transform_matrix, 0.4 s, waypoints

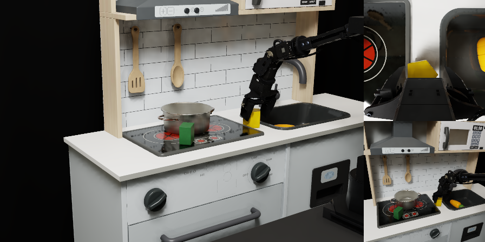R 344 2 34, 39 -1 -92, -3 -100 0, 55. Camera -551 849 355, 79 -55 -27, -58 -82 0
matrix: 0.920 -0.031 0.390 0.344 -0.028 -1.000 -0.014 0.002 0.390 0.002 -0.921 0.034; gripper: 0.055

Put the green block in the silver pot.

matrix: 0.896 -0.199 0.398 0.340 -0.181 -0.980 -0.082 0.050 0.406 0.002 -0.914 0.083; gripper: 0.050
